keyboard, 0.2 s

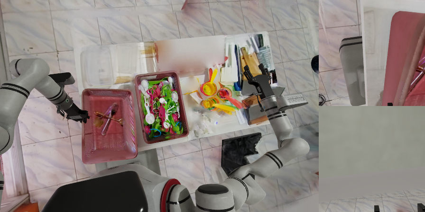R 501 568 206, -15 29 95, 99 -1 16, 63. L -218 783 -15, 24 84 -48, 97 -21 11, 7. Camera 866, 17 98 7, 98 -17 0

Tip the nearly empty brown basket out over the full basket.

L> d1 z35
